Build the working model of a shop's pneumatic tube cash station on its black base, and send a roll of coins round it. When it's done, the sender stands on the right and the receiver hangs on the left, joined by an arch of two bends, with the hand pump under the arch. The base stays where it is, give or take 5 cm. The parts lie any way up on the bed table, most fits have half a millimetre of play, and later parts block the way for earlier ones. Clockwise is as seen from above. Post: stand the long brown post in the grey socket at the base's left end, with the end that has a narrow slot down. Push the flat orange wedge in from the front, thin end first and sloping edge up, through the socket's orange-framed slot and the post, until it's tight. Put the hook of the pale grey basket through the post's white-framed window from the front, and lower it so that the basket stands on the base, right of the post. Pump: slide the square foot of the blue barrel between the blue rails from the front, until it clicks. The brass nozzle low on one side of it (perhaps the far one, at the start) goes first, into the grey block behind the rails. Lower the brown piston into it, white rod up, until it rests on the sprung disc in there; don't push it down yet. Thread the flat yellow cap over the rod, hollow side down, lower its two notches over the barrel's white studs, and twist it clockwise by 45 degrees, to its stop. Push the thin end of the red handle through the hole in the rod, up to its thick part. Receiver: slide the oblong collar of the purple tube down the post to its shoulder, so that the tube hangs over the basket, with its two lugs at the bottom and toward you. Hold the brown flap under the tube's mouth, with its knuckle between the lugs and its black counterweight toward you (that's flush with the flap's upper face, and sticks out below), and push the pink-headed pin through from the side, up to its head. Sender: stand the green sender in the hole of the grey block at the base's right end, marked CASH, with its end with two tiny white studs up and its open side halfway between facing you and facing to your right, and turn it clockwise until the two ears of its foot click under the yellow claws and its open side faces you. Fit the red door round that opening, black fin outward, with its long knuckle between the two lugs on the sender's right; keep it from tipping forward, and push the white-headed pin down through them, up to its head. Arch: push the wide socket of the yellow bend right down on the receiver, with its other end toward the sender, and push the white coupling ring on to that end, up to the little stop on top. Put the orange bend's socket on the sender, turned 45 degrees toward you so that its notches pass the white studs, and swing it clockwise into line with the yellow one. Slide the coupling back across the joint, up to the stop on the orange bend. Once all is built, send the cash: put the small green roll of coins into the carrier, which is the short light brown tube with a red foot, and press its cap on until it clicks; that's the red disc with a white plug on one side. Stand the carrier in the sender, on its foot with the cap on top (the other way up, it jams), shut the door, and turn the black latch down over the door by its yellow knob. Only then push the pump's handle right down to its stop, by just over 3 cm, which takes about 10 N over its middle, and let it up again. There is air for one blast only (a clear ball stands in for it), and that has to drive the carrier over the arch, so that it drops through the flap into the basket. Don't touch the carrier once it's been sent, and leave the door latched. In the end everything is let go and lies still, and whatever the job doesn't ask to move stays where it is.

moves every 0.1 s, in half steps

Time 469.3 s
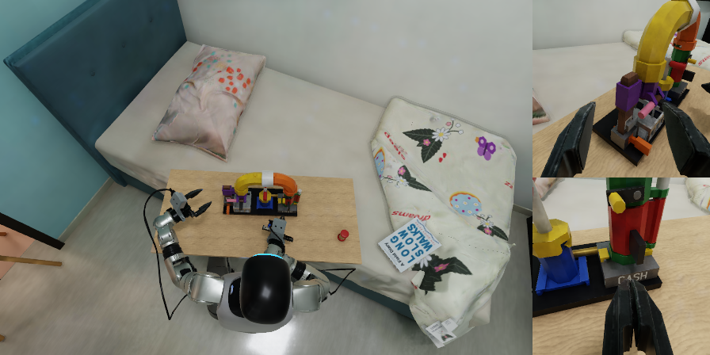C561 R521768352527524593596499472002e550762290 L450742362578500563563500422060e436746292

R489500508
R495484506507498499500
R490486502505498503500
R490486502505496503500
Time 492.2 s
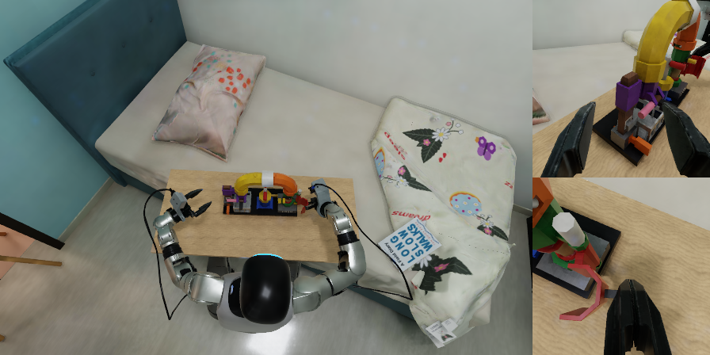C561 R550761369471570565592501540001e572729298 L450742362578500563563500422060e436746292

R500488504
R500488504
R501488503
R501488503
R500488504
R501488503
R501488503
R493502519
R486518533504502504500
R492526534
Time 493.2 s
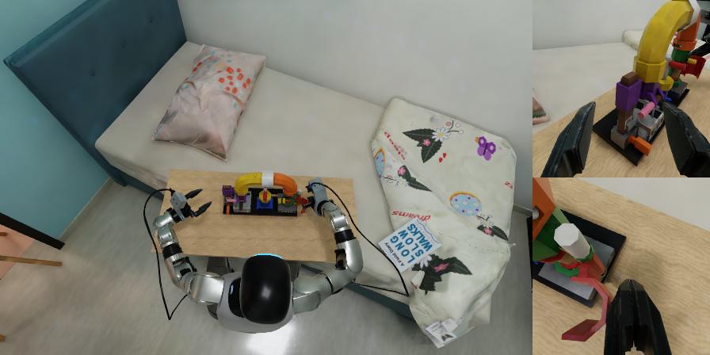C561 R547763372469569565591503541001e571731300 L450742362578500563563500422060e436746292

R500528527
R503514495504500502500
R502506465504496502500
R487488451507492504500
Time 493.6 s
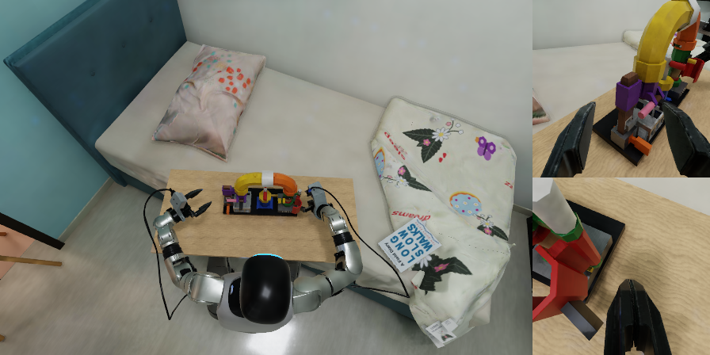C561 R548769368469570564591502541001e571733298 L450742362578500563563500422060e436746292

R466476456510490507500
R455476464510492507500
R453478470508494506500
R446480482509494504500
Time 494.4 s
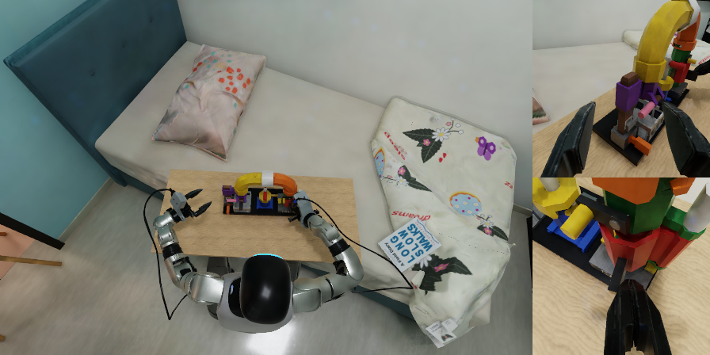C561 R531767361461565565587502550001e572736295 L450742362578500563563500422060e436746292

R476496513501498503500
R490496511
R499496506
R501494503
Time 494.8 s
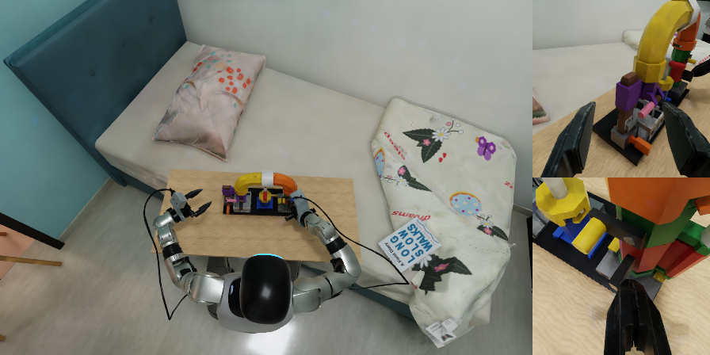C561 R529767362460565565586503550001e571737297 L450742362578500563563500422060e436746292

R501494503
R501494503
R501494503
R501494503
R501494503
R501494503
R501494503
R501494503
R501496503
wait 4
R507500499
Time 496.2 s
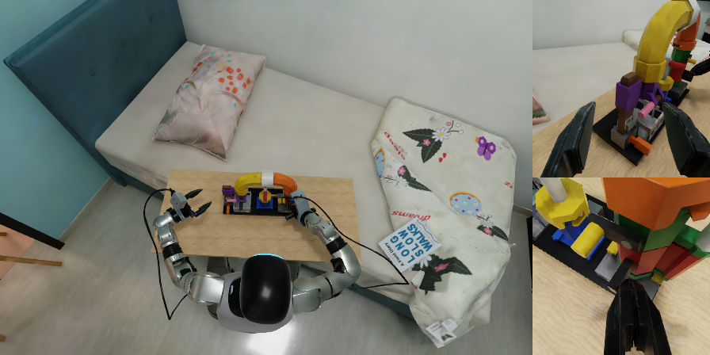C561 R529766363460564566587503550001e571737297 L450742362578500563563500422060e436746292

R512500499
R520484483
R528468467
R517460457501508521525
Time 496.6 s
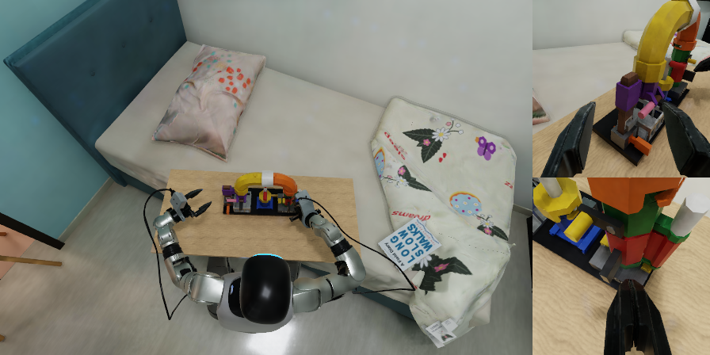C561 R534763359461564566587503549006e573735293 L450742362578500563563500422060e436746292

R503462459499514542525
R485464477499528569513
R477462493503536584500
R472464502503542593500
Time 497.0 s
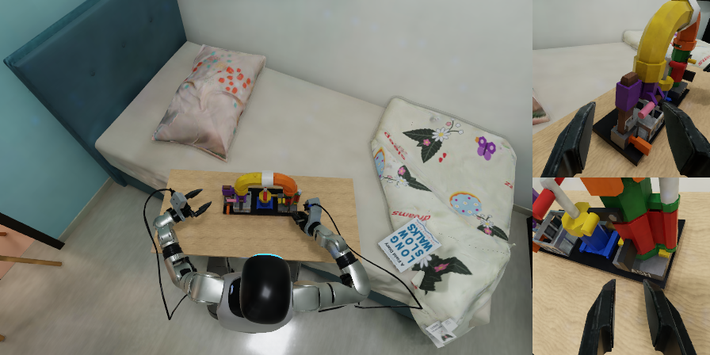C561 R532761354451549572586539532025e575738283 L450742362578500563563500422060e436746292

R478464504503546593500
R482466504503546593500e454594453
R485472499501546592500e435602452
R487476498500544589500
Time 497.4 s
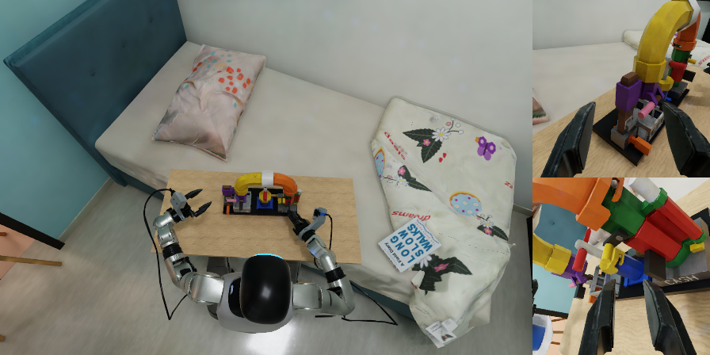C561 R527757355454520586555583510025e566754274 L450742362578500563563500422060e436746292

R487480496498542584500
R486486493497536577500
R480492490496530567500e406550469
R483496489498520548500e419534475
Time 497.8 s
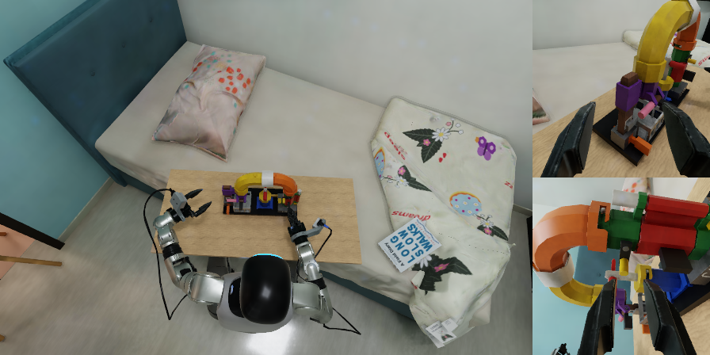C561 R526754355471503596511599501025e552764269 L450742362578500563563500422060e436746292

R483496489499514533500
R488498492499506515500
R484498492501500507500
R482500491
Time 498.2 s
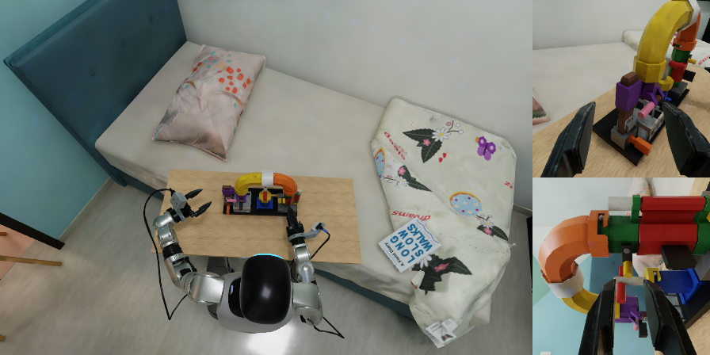C561 R526754355477500597501600500025e545767267 L450742362578500563563500422060e436746292

R482500491
R482500491
R482502491
R482502491
R482500491
R482502491
R482502491
R482502491
R482500491
R482502491
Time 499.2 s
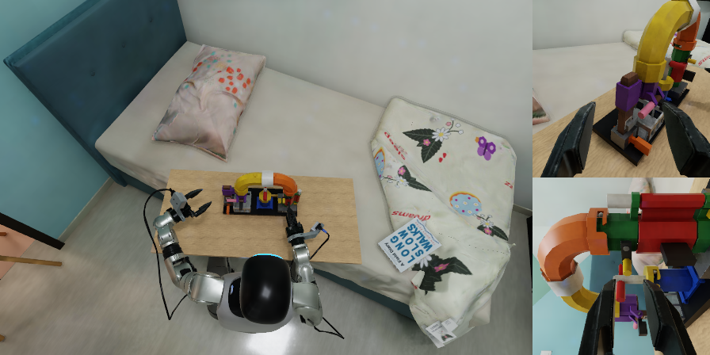C561 R525754354477500597501600500025e545767267 L450742362578500563563500422060e436746292

R486498493
R487500494
R489500495
R489500495
R489500495
R489500495
R489500495
R489500495
R491498496
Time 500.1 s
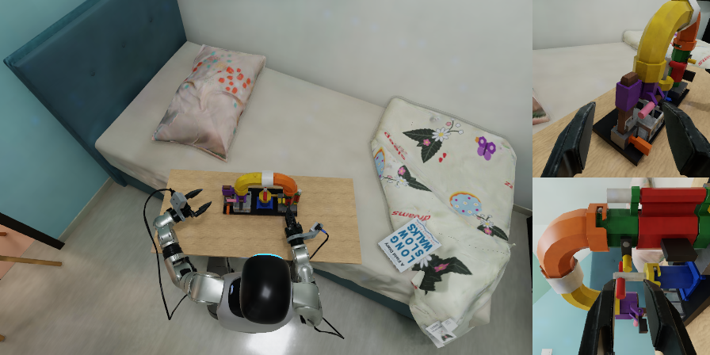C561 R524754354476500597500600500025e545767267 L450742362578500563563500422060e436746292

R495498497
hold
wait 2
R494502517498502495500
R491504536499504488500
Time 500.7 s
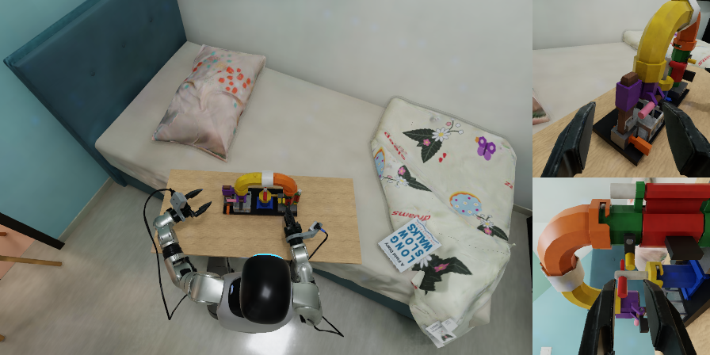C561 R523753355475499597502600501025e544767268 L450742362578500563563500422060e436746292

R491508545498504490500
R493512541497502492500
R492510538
R493508537e479502534
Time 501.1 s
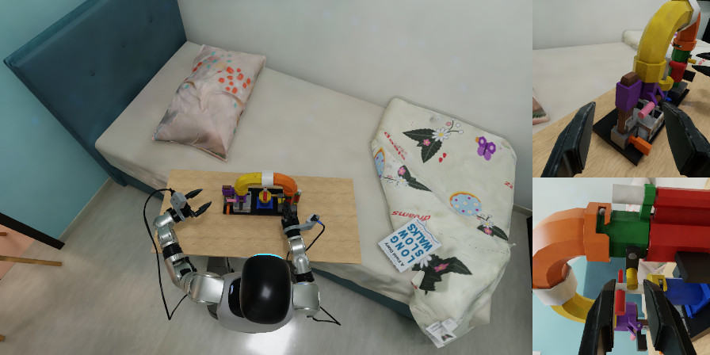C561 R522753362476500597506600501025e543768275 L450742362578500563563500422060e436746292

R495508524496502498475e481502520
R501508512498502499475
R503504504499500497488
R503502504498500499491
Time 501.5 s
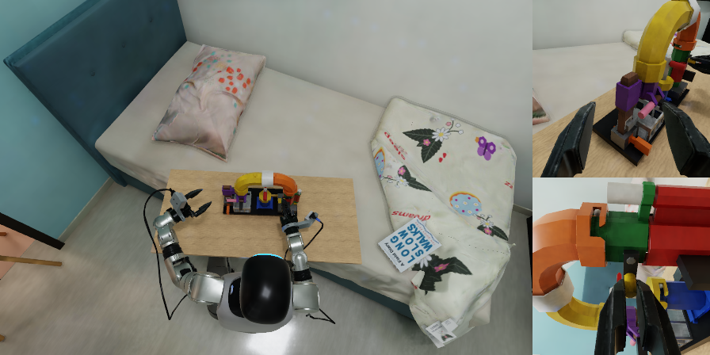C561 R521754364477501597506600501010e541768277 L450742362578500563563500422060e436746292

R503502504498500499491
R503502504498500499491
R503502504
R503502504
R503502504
R503502504
R503502504
R503502504
R503502504
R503502504
R503502504
R503502504
R503502504
R504504502
R504502502
R504508502499502479491
R504512502498500459491
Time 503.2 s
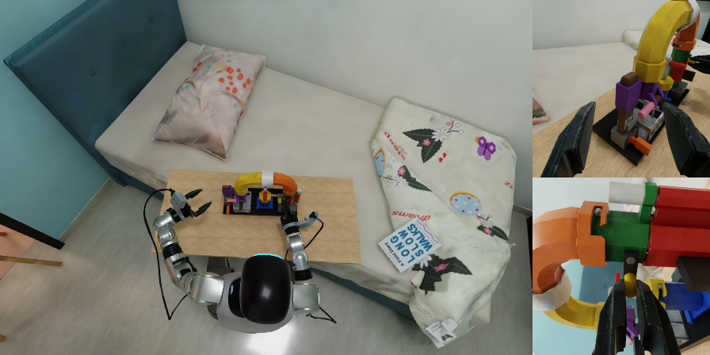C561 R521754364476502597512599501010e542768278 L450742362578500562563500422060e436746292

R505516503497502434491
R505518503496502422491
R508518502496504418491
R511518501497504416491
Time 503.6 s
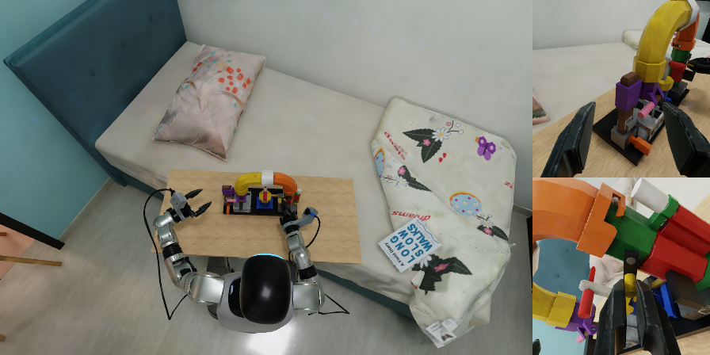C561 R522757364480514597555584500010e548765281 L450742362578500562563500422060e436746292

R513518502497504416491
R515516501495502415491
R520516501496504413490
R522518500495504412490
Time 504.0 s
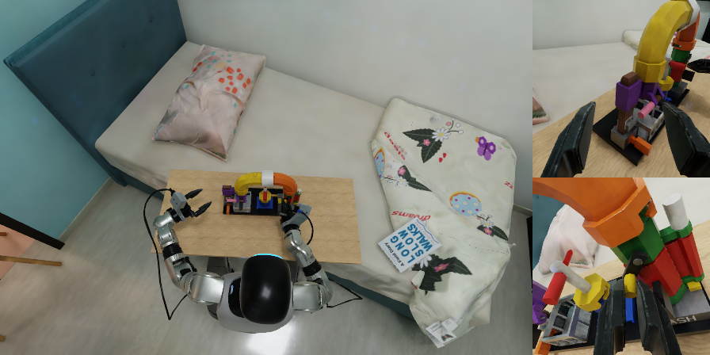C561 R523758364488522597588547500010e554762285 L450742362578500562563500422060e436746292

R524516501495506417490
R524512501495506420490
R522512500495506437490
R520510501497504452490
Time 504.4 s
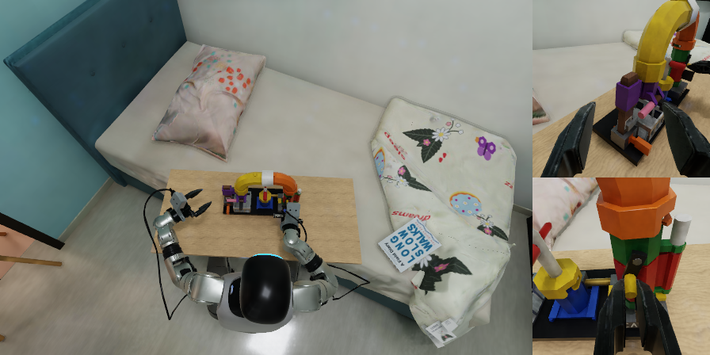C561 R526759364499525597600506499010e557758290 L450742362578500562563500422060e436746292

R515508501498504472490
R513506500498504486490
R511506501498504495490
R511506501498504495490
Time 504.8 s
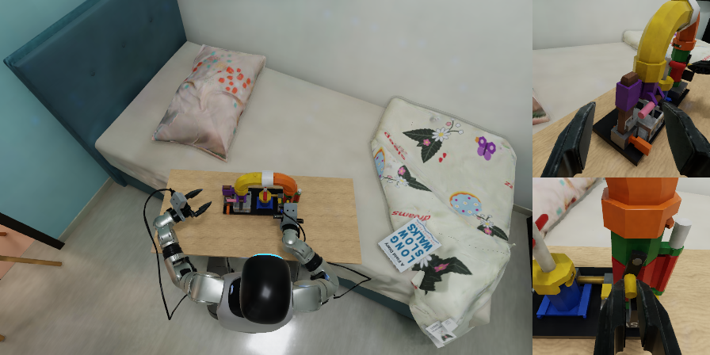C561 R526759364501525597600499499010e558758291 L450742362578500562563500422060e436746292

R511504501498504495490
R511504501
R511506501
R511506501
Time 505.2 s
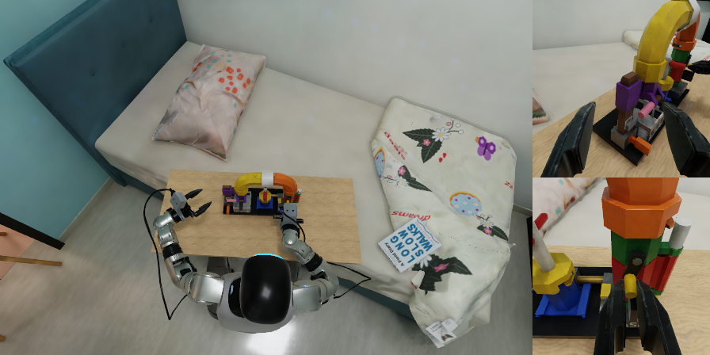C561 R526759364502525597600498499010e558757291 L450742362578500562563500422060e436746292

R511504501
R511504501
R511504501
R511504501
R511504501
R510504503
R508504502
R508504502
R508504502
R508504502
R508504502
R508504502
R508504502
R508504502
R508504502
R505504503500502500490
R502504501
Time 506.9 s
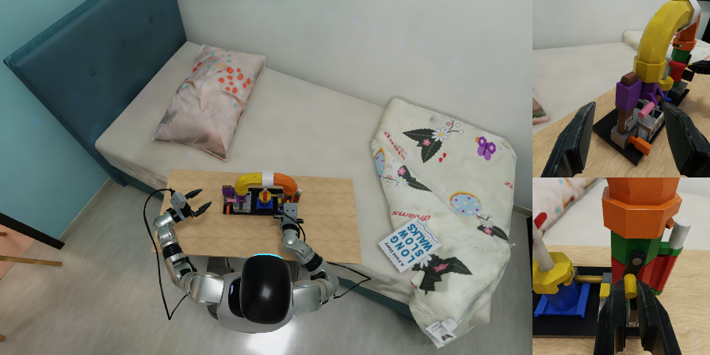C561 R526759364502525597600498498010e558757291 L450742362578500562563500422060e436746292

R502502501500500500518
R502502501500500500518
R500500500500500500513
R496494503
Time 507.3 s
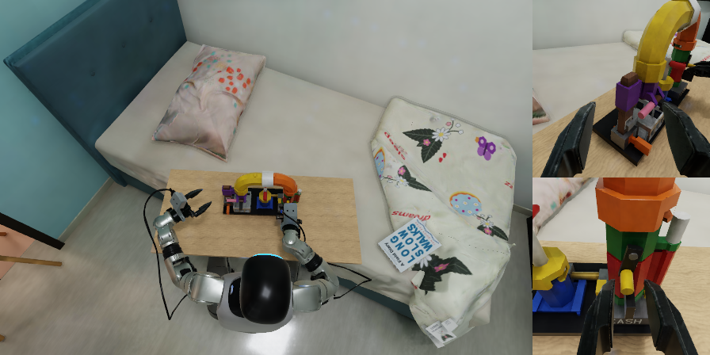C561 R527761364504527596600496497026e558758291 L450742362578500562563500422060e436746292

R496492503
R495492502
R495492502
R493484479
R492478453
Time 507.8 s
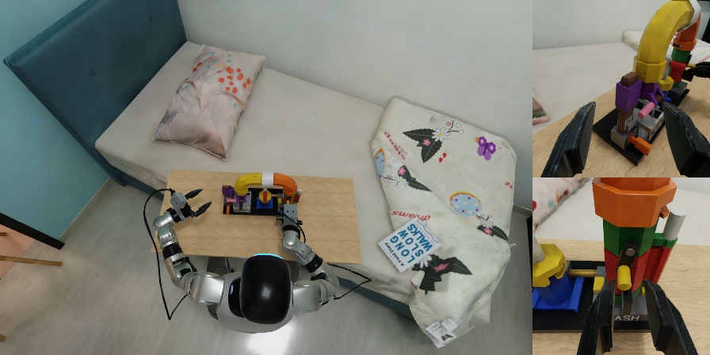C561 R528761362505527596600495496026e558758290 L450742362578500562563500422060e436746292

R476450445510492498500
R464426451515490492500
R428418491515490492500
R395426522511490496500
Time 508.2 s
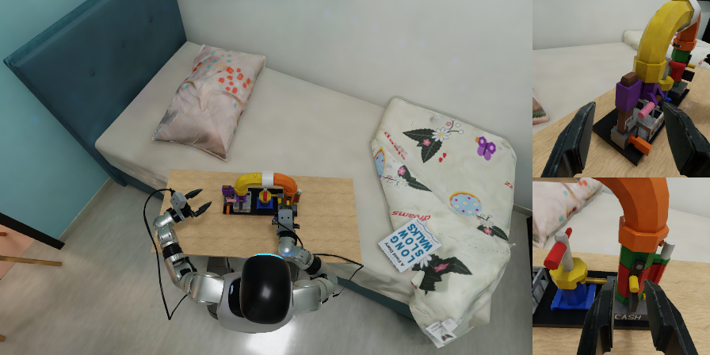C561 R520747357503518598600491499026e555757294 L450742362578500562563500422060e436746292

R385460539498494504500
R397496536487500507500
R439528528483502512500
R474542521485504513500e461516489
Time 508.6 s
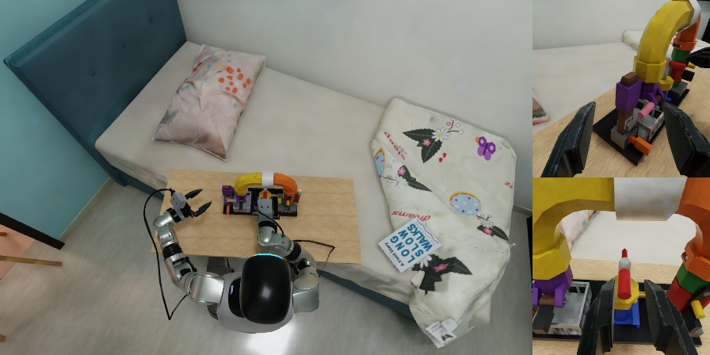C561 R505747363501525597600496500026e539757305 L450742362578500562563500422060e436746292

R496528512493504510500e481516484
R498504508501504507500
R497490505
R492490503
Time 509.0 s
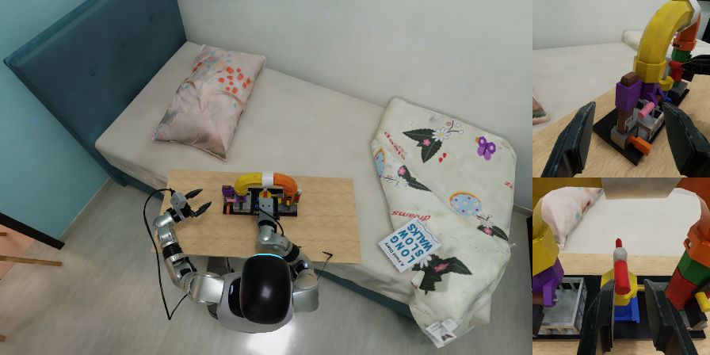C561 R506751364504527596600497497026e538759303 L450742362578500562563500422060e436746292

R491490500503498504500
R491490500503496504500
R489490499503496504500
R489490499504496506500
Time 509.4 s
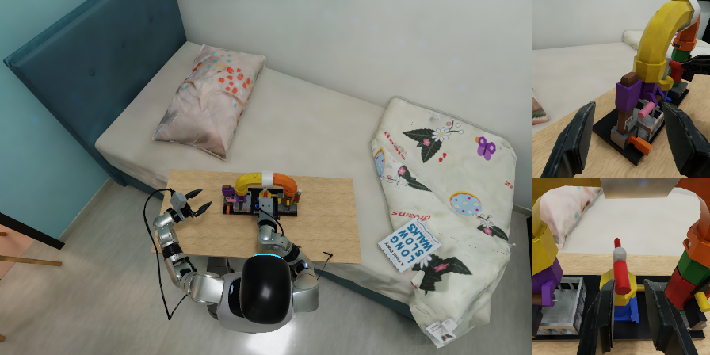C561 R506751364504528596600497497026e538759303 L450742362578500562563500422060e436746292

R489490499504496506500
R488488501504496506500
R489488499504496504500
R491488500503498504500
R491488500504498504500
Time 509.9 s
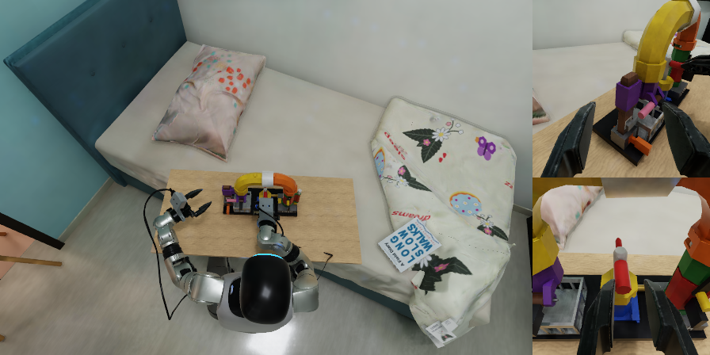C561 R506751364504528596600497497026e538759303 L450742362578500562563500422060e436746292

R488490510504496504500
R488492523504496506500
R489496530504498504500
R490496533504498504500
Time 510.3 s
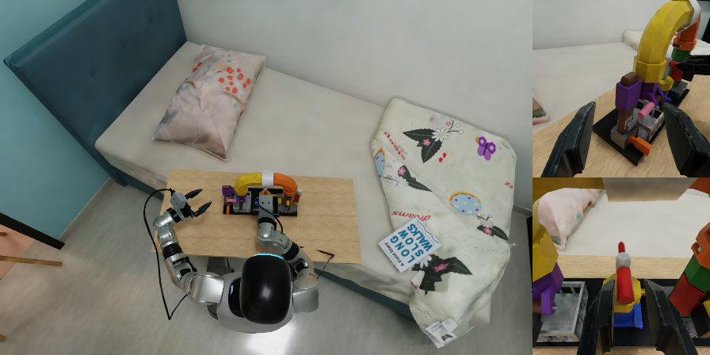C561 R505752367503528596600498497026e538758304 L450742362578500562563500422060e436746292

R491492522504498504500
R490490511503498504500
R492488503
R492486503504498504500
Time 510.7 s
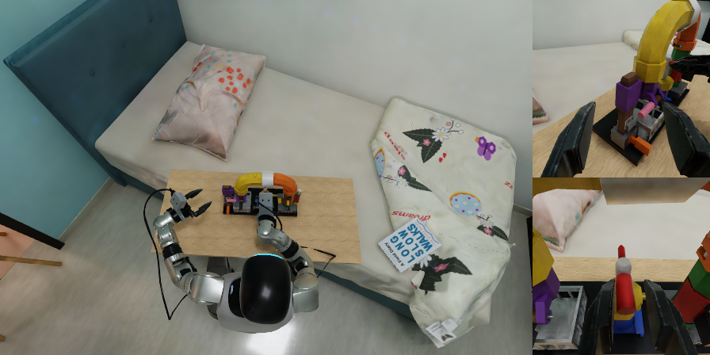C561 R505752369503528596600498497026e537757304 L450742362578500562563500422060e436746292

R490486502504496504500
R490486502504496504500
R490486502504496504500
R490486502504498504500
R493486501504498504500
R491486500504498504500
R490486502504496504500
R490486502504496504500
R490486502504496504500
R491486500504498504500
R491486500504498504500
R491486500504498504500
R488486501504496504500
R482476500507494508500
R479468498509494509500
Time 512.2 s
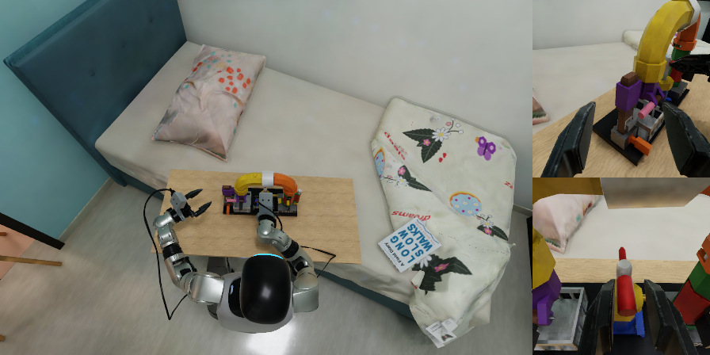C561 R505751369502527596600499498026e537757305 L450742362578500562563500422060e436746292

R481472497507494508500
R487482500506496505500
R491488500503496504500
R491490500
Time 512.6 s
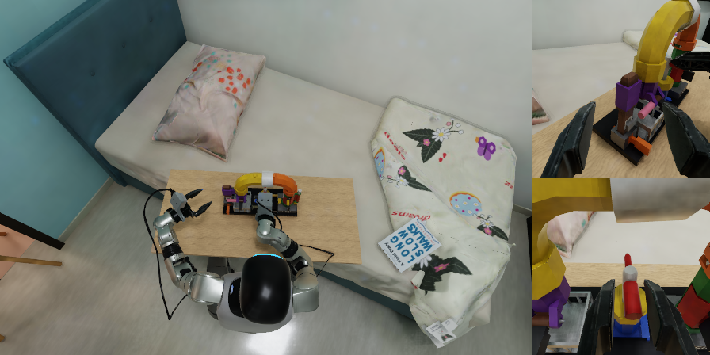C561 R504749369501525597600501499026e537757305 L450742362578500562563500422060e436746292

R493490501
R493490501
R491492500
R492492498
R492492498
R491492500
R491492500
R491492500
R491492500
R491492500
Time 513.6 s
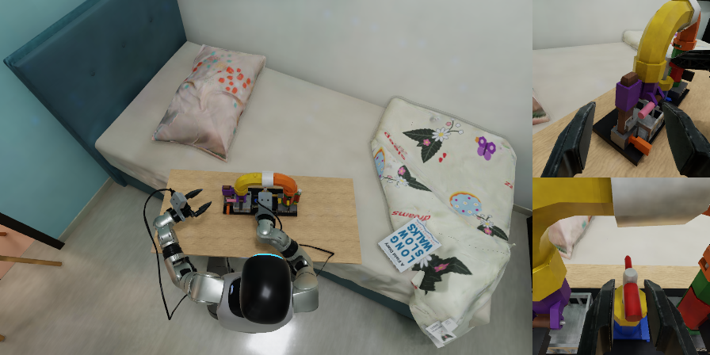C561 R504749369501525597600501499026e537757305 L450742362578500562563500422060e436746292

R494494499
R496498500
hold
hold
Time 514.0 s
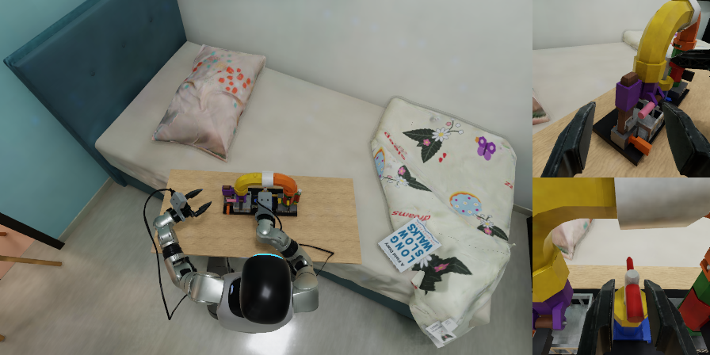C561 R503748369500524597600501500026e537757305 L450742362578500562562500422060e436746292

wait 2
R504508500498502499500
R511518501496504496500
R511516501496504496500
R509512500
R504506500
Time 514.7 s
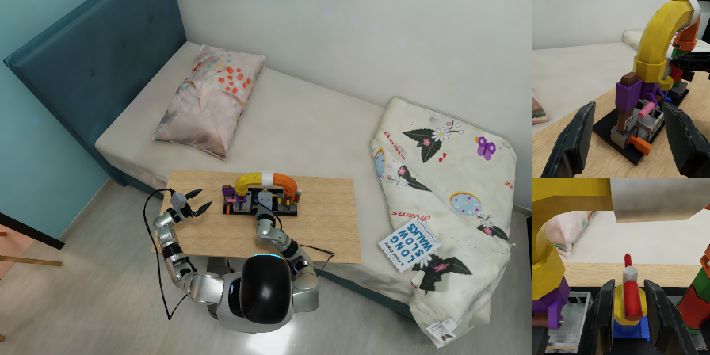C561 R504750370501526597600500499026e537757305 L450742362578500562562500422060e436746292

R504506500
R503506499
R503504499
R503504499
R503506499
R503504499
R503504499
R503504499
R503504499
R503504499
R502504501
hold
R503504499
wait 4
R501504512
R500506522
R501508530
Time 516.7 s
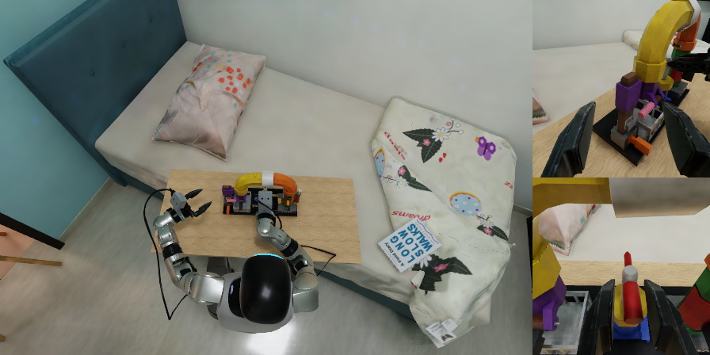C561 R504751371501527596600500499026e537757306 L450742362578500562562500422060e436746292

R505506531
R503502521503502499473
R503498513503502499473
R502496505503500499486
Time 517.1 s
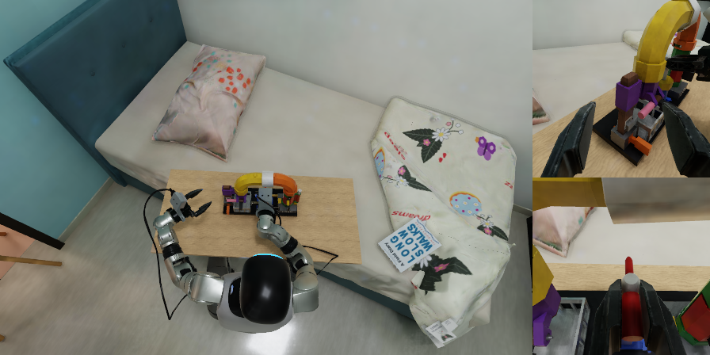C561 R504752374501527596600500499015e537756306 L450742362578500562562500422060e436746292

R503496504503500499486
R503496504503500499486
R501496503
R501496503
R503496504
R503496504
R501496503
R503496504
R503496504
R503496504
R503496504
R503496504
R501496503
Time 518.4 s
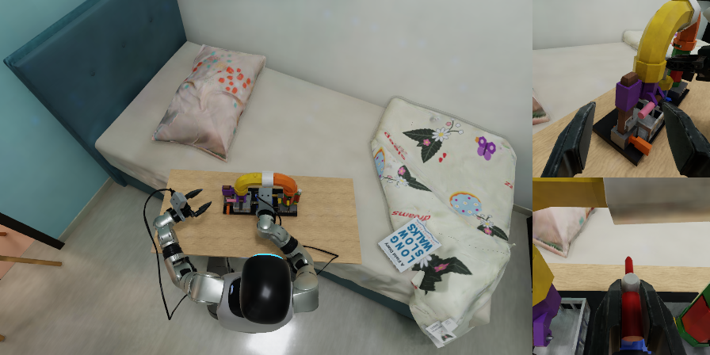C561 R504752374501527596600500499015e537756307 L450742362578500562562500422060e436746292

R501496503
R504496502
R503500504
R501504503500500500490
R501504503500500500518
R502502501500500500518
R502502501500500500513
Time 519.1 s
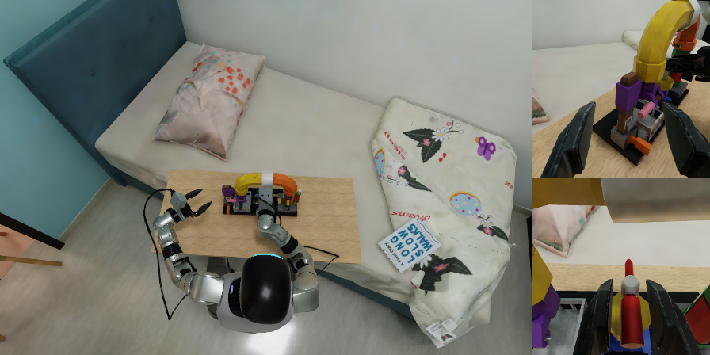C561 R504753375501527596600500499030e537756306 L450742362578500562562500422060e436746292

hold
hold
hold
hold
R503496481
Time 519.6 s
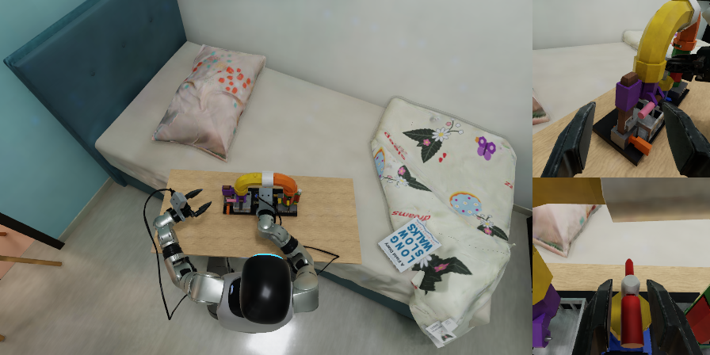C561 R504753374500527596600500500031e537756306 L450742362578500562562500422060e436746292

R501490462
R498484450
R495484448
R495488446497498501500
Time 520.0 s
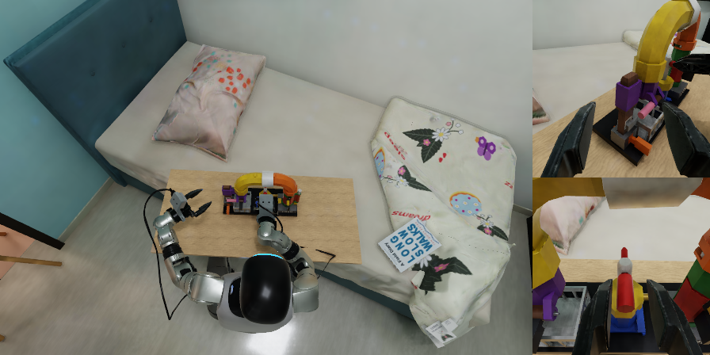C561 R505751367502526597600500498031e538758303 L450742362578500562562500422060e436746292

R495490446496496503500
R495500442493490514500
R500508437490486524500e500530451
R520522465494490517500e522526451
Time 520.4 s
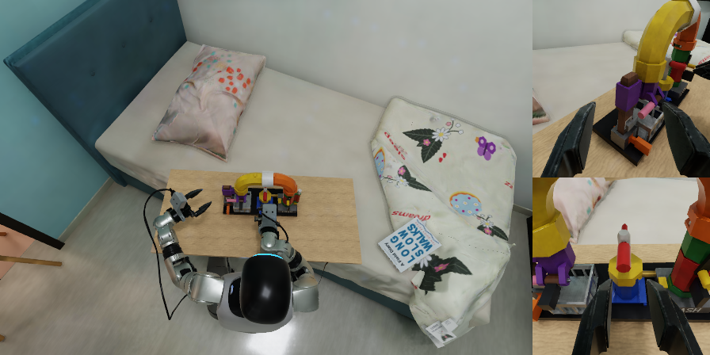C561 R506752357495531595600508502031e539762297 L450742362578500562562500422060e436746292

R541528498499496506500
R554532527506502492500
R558532540509508487500
R547526541509508487500
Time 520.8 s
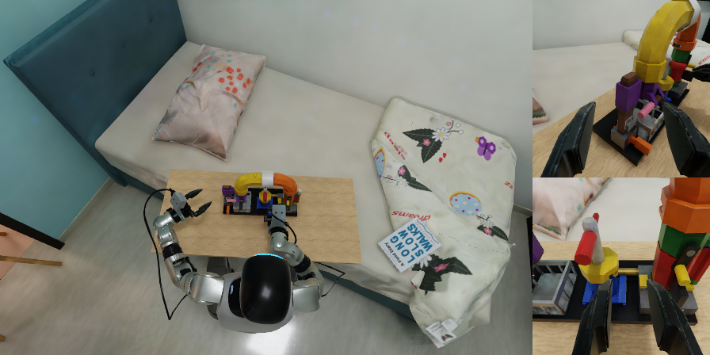C561 R515758361498528596600504501031e547763292 L450742362578500562562500422060e436746292

R534518535505506489500
R517510520503504495500
R507506508
hold
